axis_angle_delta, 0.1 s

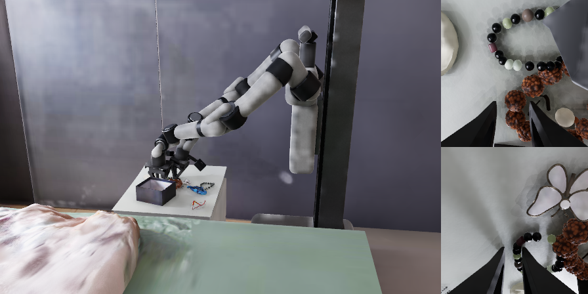R 506 16 14, 27 -1 -96, 15 99 3, 16. L 551 96 17, -1 -14 -99, -99 16 -1, 31. Camera 35 1853 833, 14 -93 -34, -99 -15 0

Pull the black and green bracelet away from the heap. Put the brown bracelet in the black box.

right position: 0.0 0.2 0.1; gripper: 0.9
left position: -0.2 0.0 -0.1; gripper: 2.4
